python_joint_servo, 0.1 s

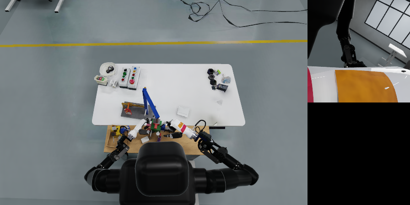R joints 8 -43 51 120 -83 -2 13, 268 -40 279, -37 93 -6, 81 35 47, 51, tips -71 104 182, -80 181 200, -69 120 144, -87 119 134, -108 124 126. L joints -3 17 -48 -88 85 8 -21, 332 15 158, -17 -97 16, 99 -17 3, 63, tips -1 128 174, 1 211 182, 17 144 132, 32 153 122, 53 161 116. Camera -15 8 1237, 44 1 -90, 1 -100 -1
right.servo_j([0.147, -0.756, 0.895, 2.096, -1.454, -0.028, 0.233])
right.gripper.move(0.051)
right.move_thumb(-0.071, 0.104, 0.182)
right.move_index(-0.080, 0.181, 0.200)
right.move_middle(-0.069, 0.120, 0.144)
right.move_ring(-0.087, 0.119, 0.134)
right.move_little(-0.108, 0.124, 0.126)
left.servo_j([-0.059, 0.293, -0.837, -1.533, 1.487, 0.133, -0.369])
left.gripper.move(0.063)
left.move_thumb(-0.001, 0.128, 0.174)
left.move_index(0.001, 0.211, 0.182)
left.move_middle(0.017, 0.144, 0.132)
left.move_ring(0.032, 0.153, 0.122)
left.move_little(0.053, 0.161, 0.116)

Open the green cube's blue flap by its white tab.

right.servo_j([0.058, -0.815, 0.928, 2.052, -1.377, -0.046, 0.307])
right.gripper.move(0.044)
right.move_thumb(-0.071, 0.105, 0.182)
right.move_index(-0.080, 0.180, 0.200)
left.gripper.move(0.048)
